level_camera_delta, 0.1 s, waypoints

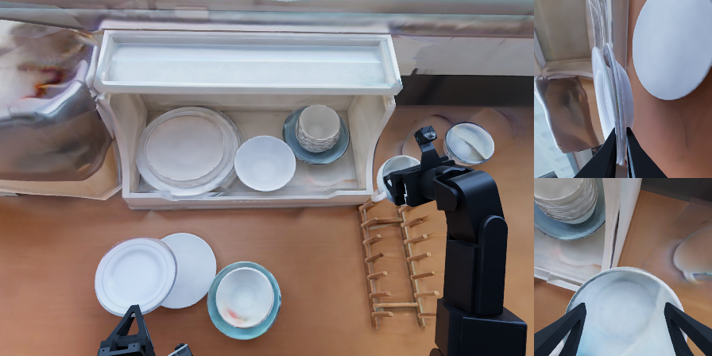R 318 627 271, -16 84 52, 95 -1 32, 77. L -205 660 5, -13 42 90, 4 91 -42, 9. Camera 782, 5 92 38, 100 -5 0

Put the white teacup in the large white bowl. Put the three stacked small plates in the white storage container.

R429506496500502499522 L527497558501499498491
